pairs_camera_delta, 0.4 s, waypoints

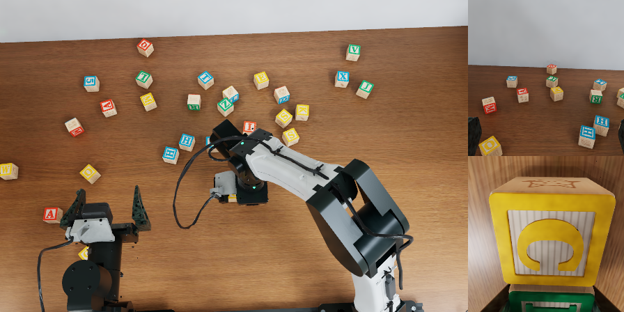R 38 85 923, 2 38 92, -5 -92 38, 29. L -235 72 743, -5 -91 42, 100 -6 -1, 101. Camera 910, -1 -37 -93

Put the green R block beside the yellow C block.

R: position x=+1 y=+0 z=+0 rotation rx=-0.1 ry=+0.0 rz=+0.0 grip=+31 | L: position x=+0 y=+0 z=+0
